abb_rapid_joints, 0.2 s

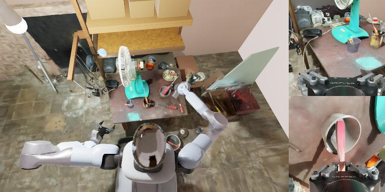R joints 11 47 -50 75 -43 17 -39, 718 -197 103, 60 23 -76, 30 83 48, 17. L joints 45 24 54 -137 -67 -33 -21, 310 325 136, 81 -22 -54, -26 -96 0, 103. Camera -110 8 1353, 49 3 -87, 5 -100 -1
T_ROB_R: MoveAbsJ [10.6,47.2,-49.7,74.9,-43.4,17.3,-38.8], vmax, fine, tool0;
T_ROB_R: g_MoveTo 16.9;
T_ROB_L: MoveAbsJ [45.0,23.9,53.6,-136.6,-66.6,-32.9,-21.1], vmax, fine, tool0;
T_ROB_L: g_MoveTo 102.9;

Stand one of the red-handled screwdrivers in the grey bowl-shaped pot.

T_ROB_R: MoveAbsJ [9.7,47.2,-49.2,75.1,-44.1,17.2,-38.7], vmax, fine, tool0;
T_ROB_R: g_MoveTo 33.7;
T_ROB_L: g_MoveTo 103.3;
